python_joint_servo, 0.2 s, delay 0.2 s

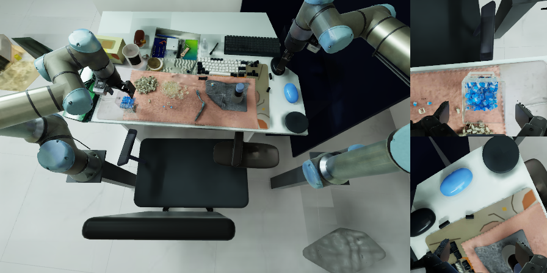R joints 108 -92 103 -102 -90 -41, 409 -320 244, 0 1 -100, -86 51 0, 87. L joints 33 -110 127 -107 -90 -48, 289 387 179, -1 0 -100, 15 99 0, 88. Camera -176 15 957, 33 0 -94, 1 -100 0
right.servo_j([1.879, -1.601, 1.802, -1.785, -1.575, -0.712])
right.gripper.move(0.087)
left.servo_j([0.570, -1.922, 2.216, -1.872, -1.578, -0.834])
left.gripper.move(0.088)

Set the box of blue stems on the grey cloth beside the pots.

right.gripper.move(0.088)
left.servo_j([0.567, -1.921, 2.242, -1.900, -1.578, -0.853])
